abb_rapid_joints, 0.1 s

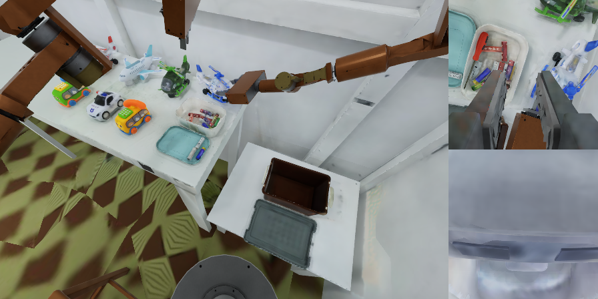R joints -144 -74 143 -81 -19 12 -39, 835 4 60, 48 77 -42, -85 53 0, 70. L joints -30 90 -30 -52 -69 120 -144, 730 113 296, 17 20 -96, 98 -17 14, 15. Base. Head 0 57. Camera 216 0 552, 54 1 -84, 1 -100 0
T_ROB_R: MoveAbsJ [-144.1,-73.9,143.3,-81.1,-18.5,11.9,-38.6], vmax, fine, tool0;
T_ROB_R: g_MoveTo 69.7;
T_ROB_L: MoveAbsJ [-29.7,89.5,-30.1,-52.4,-69.1,120.1,-144.3], vmax, fine, tool0;
T_ROB_L: g_MoveTo 15.4;
Set_base [0.0,0.0,0.0];
Set_head [0.0,57.3];

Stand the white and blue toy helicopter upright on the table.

T_ROB_R: MoveAbsJ [-144.1,-73.9,143.3,-81.2,-18.5,12.0,-38.6], vmax, fine, tool0;
T_ROB_R: g_MoveTo 84.0;
T_ROB_L: g_MoveTo 15.5;
Set_head [0.0,57.2];
